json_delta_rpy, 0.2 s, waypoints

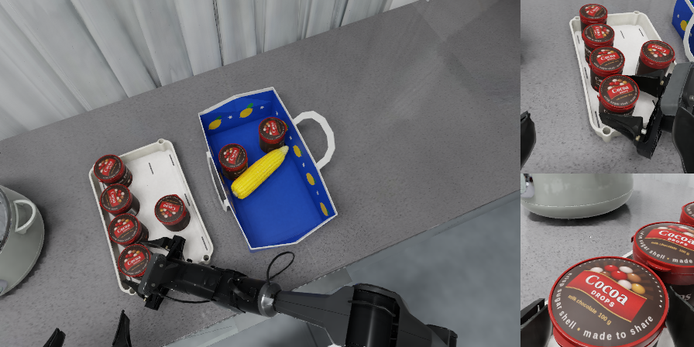R 388 179 53, 62 73 -29, 76 -65 1, 74. L 270 234 205, 83 -19 -53, -23 -97 -1, 91. Camera 162 -7 793, 39 -15 -91, -39 -92 -1

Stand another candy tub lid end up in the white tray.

{"right": {"position": {"x": 1.2, "y": -0.7, "z": 8.6}}, "left": {"position": {"x": 0.4, "y": 0.5, "z": 0.6}, "rotation": {"roll": 0.1, "pitch": 0.5, "yaw": 0.4}}}
